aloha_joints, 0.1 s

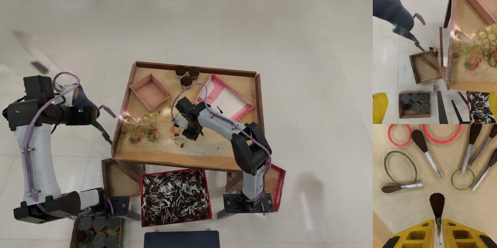R joints 38 112 83 -55 1 -22, 305 -72 58, 9 6 -99, 87 -50 5, 7. L joints 12 76 98 -84 7 10, 272 346 306, 47 -3 -88, -1 -100 2, 94. Camera -107 -20 970, 46 -3 -89, -2 -100 2
[0.204, 1.332, 1.708, -1.466, 0.121, 0.182, 1.00, 0.666, 1.947, 1.443, -0.957, 0.009, -0.387, 0.07]

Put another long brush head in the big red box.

[0.204, 1.332, 1.708, -1.466, 0.121, 0.182, 1.00, 0.666, 1.896, 1.431, -0.965, 0.001, -0.386, 0.00]
